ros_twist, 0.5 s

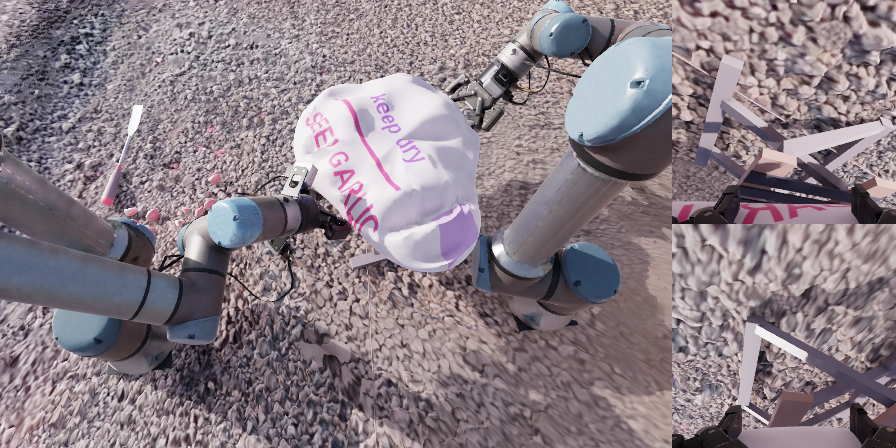R 422 -316 165, -29 65 -71, -91 -40 0, 88. L 209 -5 174, 42 -58 -70, 81 59 -1, 87. Camera -188 24 894, 45 -3 -89, -10 -100 -2

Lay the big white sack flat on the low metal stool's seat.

right_twist: {linear: {x: -0.002, y: 0.001, z: -0.015}, angular: {x: 0.00, y: 0.00, z: 0.00}}
right_gripper: {position: 0.088}
left_twist: {linear: {x: -0.003, y: 0.001, z: -0.015}, angular: {x: 0.00, y: 0.00, z: 0.00}}
left_gripper: {position: 0.088}
